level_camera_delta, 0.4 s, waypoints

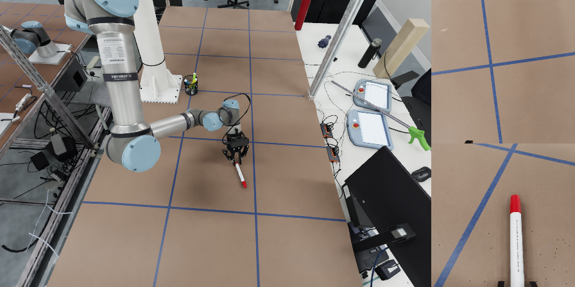R 119 988 571, 14 85 -50, -96 0 -28, 30. L 164 720 1865, 10 99 3, -22 5 -97, 88. Camera 1010, 1 82 57, 100 -1 0

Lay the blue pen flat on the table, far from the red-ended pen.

R500473498500500500499
